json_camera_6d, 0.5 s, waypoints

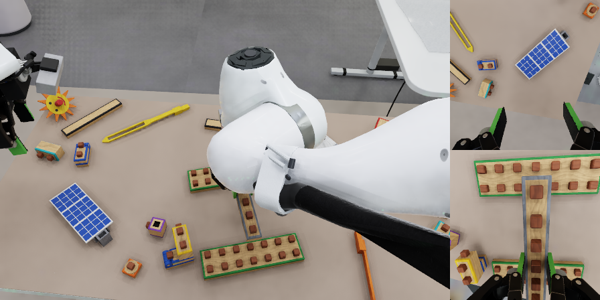R 38 87 741, 0 64 77, 98 -15 12, 31. L -378 -28 634, 0 63 77, 19 76 -62, 81. Camera 738, 0 -64 -77
{"right": {"position": [0.038, 0.087, 0.741], "rotation": [-0.189, -0.755, 0.628, 0.982, -0.147, 0.119], "gripper": 0.031}, "left": {"position": [-0.378, -0.028, 0.634], "rotation": [0.982, -0.151, 0.118, 0.191, 0.760, -0.621], "gripper": 0.081}}

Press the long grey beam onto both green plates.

{"right": {"position": [0.038, 0.115, 0.778], "rotation": [-0.198, -0.737, 0.646, 0.980, -0.149, 0.130], "gripper": 0.000}, "left": {"position": [-0.378, -0.028, 0.633], "rotation": [0.981, -0.151, 0.120, 0.193, 0.759, -0.622], "gripper": 0.081}}
